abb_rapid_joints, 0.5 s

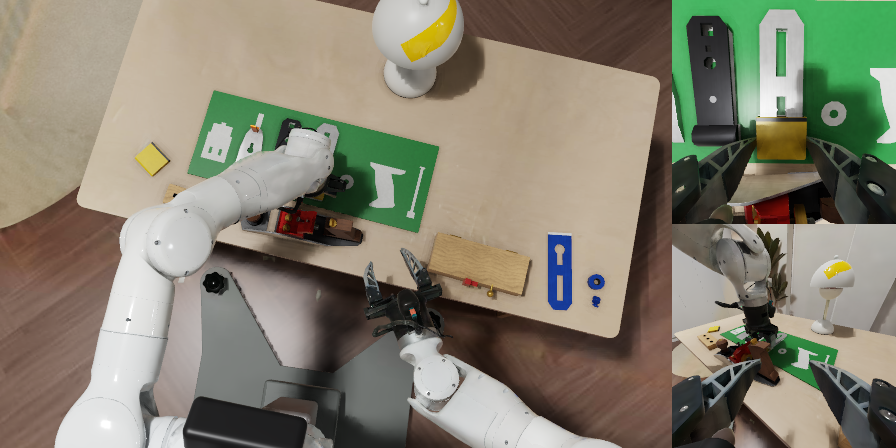R joints -5 -12 -51 -130 57 -25 -33, 371 -141 151, 82 48 -31, 50 -86 0, 66. L joints -1 -89 46 -52 -172 38 38, 515 40 22, 8 -1 -100, -5 -100 1, 58. Camera 163 -93 1413, 20 5 -98, 20 -98 -1
T_ROB_R: MoveAbsJ [-5.5,-11.5,-51.3,-129.9,56.8,-25.1,-32.9], vmax, fine, tool0;
T_ROB_R: g_MoveTo 66.4;
T_ROB_L: MoveAbsJ [-0.7,-88.6,46.5,-52.2,-171.7,37.8,37.7], vmax, fine, tool0;
T_ROB_L: g_MoveTo 57.6;

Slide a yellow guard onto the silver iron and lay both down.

T_ROB_R: g_MoveTo 67.7;
T_ROB_L: MoveAbsJ [1.8,-86.9,41.5,-51.6,-168.0,38.5,40.2], vmax, fine, tool0;
T_ROB_L: g_MoveTo 46.0;
